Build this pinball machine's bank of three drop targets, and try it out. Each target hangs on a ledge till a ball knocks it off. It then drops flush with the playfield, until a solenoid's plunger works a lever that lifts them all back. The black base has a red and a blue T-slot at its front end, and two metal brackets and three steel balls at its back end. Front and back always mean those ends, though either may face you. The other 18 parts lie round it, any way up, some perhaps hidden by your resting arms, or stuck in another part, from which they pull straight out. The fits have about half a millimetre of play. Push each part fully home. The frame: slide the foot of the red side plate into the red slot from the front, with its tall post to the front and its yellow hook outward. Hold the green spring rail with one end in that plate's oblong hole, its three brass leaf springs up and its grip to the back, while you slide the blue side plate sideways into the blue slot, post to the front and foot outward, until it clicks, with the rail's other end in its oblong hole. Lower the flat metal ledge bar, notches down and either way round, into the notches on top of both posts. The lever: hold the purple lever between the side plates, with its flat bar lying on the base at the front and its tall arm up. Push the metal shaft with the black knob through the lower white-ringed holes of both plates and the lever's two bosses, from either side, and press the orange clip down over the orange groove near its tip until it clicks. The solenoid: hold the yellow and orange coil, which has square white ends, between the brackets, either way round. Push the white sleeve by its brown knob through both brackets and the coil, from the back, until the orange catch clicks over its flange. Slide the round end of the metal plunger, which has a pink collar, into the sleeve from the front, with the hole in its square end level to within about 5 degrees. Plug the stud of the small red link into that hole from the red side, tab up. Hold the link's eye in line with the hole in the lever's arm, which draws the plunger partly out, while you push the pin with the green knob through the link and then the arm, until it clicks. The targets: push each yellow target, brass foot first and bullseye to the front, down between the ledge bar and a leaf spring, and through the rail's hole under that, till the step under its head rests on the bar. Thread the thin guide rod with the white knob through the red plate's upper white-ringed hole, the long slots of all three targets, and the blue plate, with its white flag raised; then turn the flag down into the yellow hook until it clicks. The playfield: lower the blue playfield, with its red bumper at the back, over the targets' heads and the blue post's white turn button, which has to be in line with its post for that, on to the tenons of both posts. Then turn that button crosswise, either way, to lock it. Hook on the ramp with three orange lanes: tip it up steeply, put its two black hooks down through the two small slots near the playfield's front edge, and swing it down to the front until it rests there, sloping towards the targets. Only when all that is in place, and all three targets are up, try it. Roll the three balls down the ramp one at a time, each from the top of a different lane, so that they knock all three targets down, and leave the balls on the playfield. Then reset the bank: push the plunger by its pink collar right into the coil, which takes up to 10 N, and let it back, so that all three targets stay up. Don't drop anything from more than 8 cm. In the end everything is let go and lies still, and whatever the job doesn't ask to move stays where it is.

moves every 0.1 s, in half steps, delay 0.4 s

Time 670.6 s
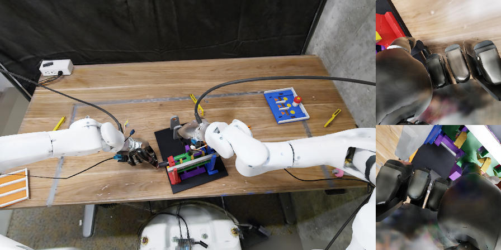C557 R500690351496599490534492406027e606621310 L471710343552568449470571564015e394598288

hold
hold
hold
R500494502 L500498502
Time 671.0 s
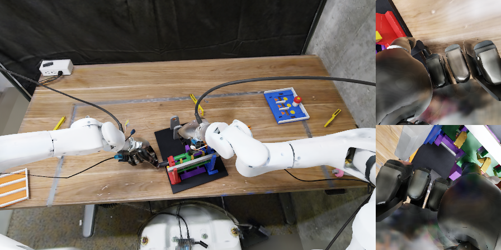C557 R500690351496599490534492406027e606621310 L471710343552568449470571564015e394598288

R500488504
R500488504
R498484504 L500498504
R497482506 L499498506
R497480506 L499498508
R497480508 L501498508
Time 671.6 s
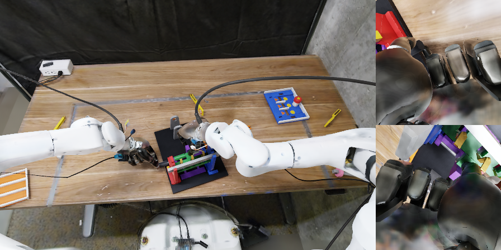C557 R500689351496599490534492406027e606621310 L471710343552568449470571563015e394598288

R497478508 L501498510
R499480510 L499498510
R499484512 L501498510
R501490510 L503498510
